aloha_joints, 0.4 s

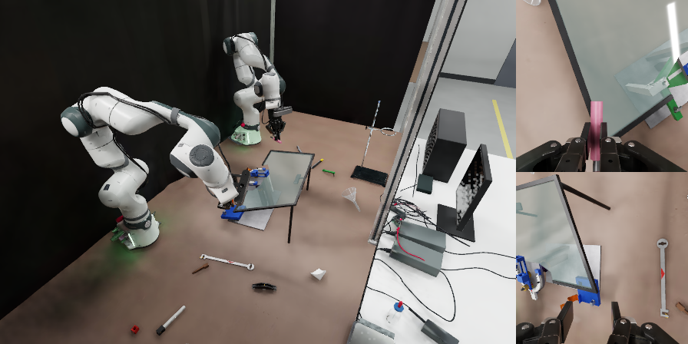R joints 16 -15 -14 -126 26 107 -19, 460 -410 367, -7 48 -87, 16 -86 -49, 45. L joints -27 -28 -17 -153 -10 145 -11, 346 224 285, 25 -20 -95, -42 -91 8, 13. Camera 954 -1103 1122, -39 70 -60, 88 48 0
[-0.469, -0.490, -0.295, -2.675, -0.182, 2.525, -0.198, 0.15, 0.274, -0.259, -0.244, -2.196, 0.455, 1.862, -0.324, 0.50]

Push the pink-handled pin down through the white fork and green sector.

[-0.574, -0.526, -0.218, -2.662, -0.246, 2.552, -0.001, 0.00, 0.322, -0.311, -0.195, -2.241, 0.570, 1.899, -0.267, 0.50]
